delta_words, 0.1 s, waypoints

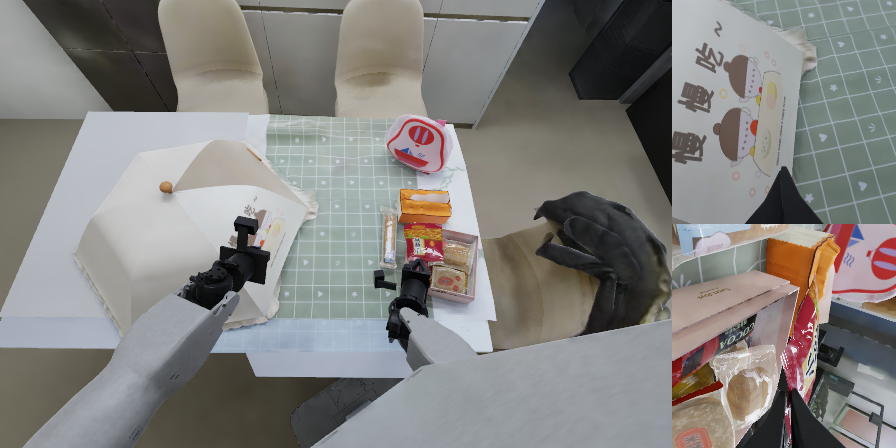R 220 837 285, 34 43 84, -6 -88 47, 4. L -183 729 279, 15 74 66, 98 0 -22, 0. Base. Head -32 64. Camera 965, 0 90 43, 100 0 0

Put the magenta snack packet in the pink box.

R right 24 down 3 near 8 close 4 L right 4 up 1 away 2 tipaway 1 B500500499 E501501
